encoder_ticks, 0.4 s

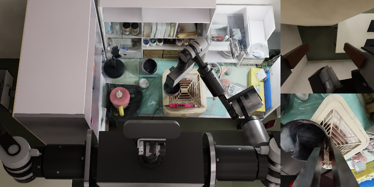R joints 146 -94 -126 -73 32 120 -3, 461 -145 136, 0 1 -100, 71 -71 0, 6. L joints 16 45 -62 -114 76 -141 -158, 259 544 419, -2 0 -100, -100 2 2, 74. Camera -198 29 1830, 33 0 -94, 1 -100 0
3711,980,620,1216,2409,3413,2009,6,2231,2559,1339,747,2916,446,246,74

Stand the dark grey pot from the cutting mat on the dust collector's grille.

3672,1059,649,1155,2419,3421,1962,0,2231,2559,1339,747,2916,446,246,74
